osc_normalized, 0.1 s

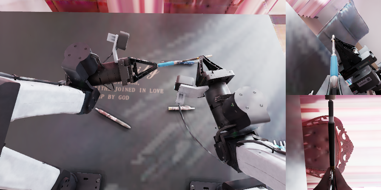R 345 -146 178, 97 25 -2, 2 0 100, 3. L 321 -6 179, 24 -97 -1, -63 -17 75, 9. Camera 59 -11 557, 41 6 -91, 7 -100 -3

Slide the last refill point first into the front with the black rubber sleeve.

[-0.002, 0.007, 0.001, 0.000, 0.000, 0.000, 1.00, 0.000, 0.000, 0.000, 0.000, 0.000, 0.000, 1.00]
